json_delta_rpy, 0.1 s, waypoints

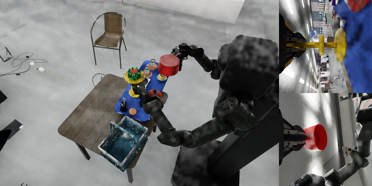R 366 -97 568, 10 94 34, -99 6 12, 21. L 614 -53 303, 68 -71 -16, 72 69 0, 19. Camera 228 750 1192, 26 -60 -75, -92 -39 0

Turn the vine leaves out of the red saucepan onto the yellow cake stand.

{"right": {"position": {"x": 0.3, "y": 0.7, "z": 0.4}, "rotation": {"roll": 0.3, "pitch": -0.1, "yaw": -0.2}, "grip": 0.00}, "left": {"position": {"x": 18.1, "y": -11.8, "z": -16.0}, "rotation": {"roll": -0.1, "pitch": 0.0, "yaw": 4.9}, "grip": 0.00}}
